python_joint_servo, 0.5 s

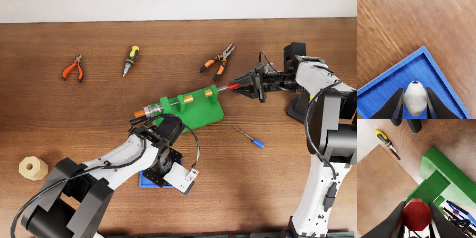R joints -6 132 93 -46 -66 45, 451 -140 82, 12 91 -41, -68 -22 -70, 22. L joints -35 99 51 -41 15 89, 196 59 22, -15 -21 -97, -82 57 0, 21. Camera 39 34 883, 36 0 -93, -2 -100 -1
right.servo_j([-0.097, 2.312, 1.617, -0.798, -1.158, 0.779])
right.gripper.move(0.022)
left.servo_j([-0.616, 1.733, 0.883, -0.713, 0.260, 1.559])
left.gripper.move(0.021)

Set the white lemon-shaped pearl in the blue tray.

right.servo_j([-0.138, 2.315, 1.616, -0.763, -1.098, 0.793])
right.gripper.move(0.008)
left.servo_j([-0.620, 1.734, 0.873, -0.699, 0.253, 1.555])
left.gripper.move(0.034)
